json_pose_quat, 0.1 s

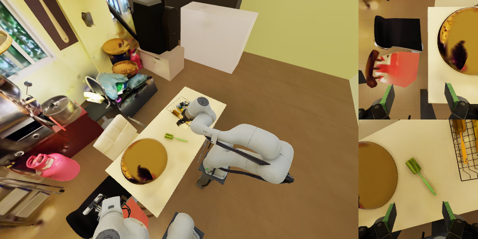R 344 -335 337, 38 1 -92, -33 -93 -15, 81. L 348 333 380, 46 1 -89, 1 -100 0, 88. Camera 63 148 1184, 31 -48 -82, -85 -53 0
{"right": {"position": [0.344, -0.335, 0.337], "rotation": [0.043, -0.964, 0.180, -0.190], "gripper": 0.081}, "left": {"position": [0.348, 0.333, 0.380], "rotation": [0.004, -0.972, -0.006, -0.234], "gripper": 0.088}}

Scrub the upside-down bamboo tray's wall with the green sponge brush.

{"right": {"position": [0.350, -0.334, 0.313], "rotation": [0.068, -0.937, 0.298, -0.169], "gripper": 0.078}}
